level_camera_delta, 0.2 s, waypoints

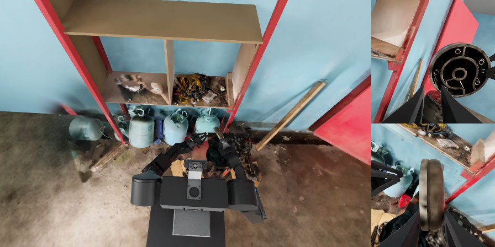R 262 1143 513, -18 44 88, 86 -36 36, 30. L 160 1208 585, 82 -40 40, 27 -35 -90, 21. Camera 1389, 2 87 49, 100 -2 0

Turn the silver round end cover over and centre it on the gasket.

R577540494534490438470 L495524480440513491501
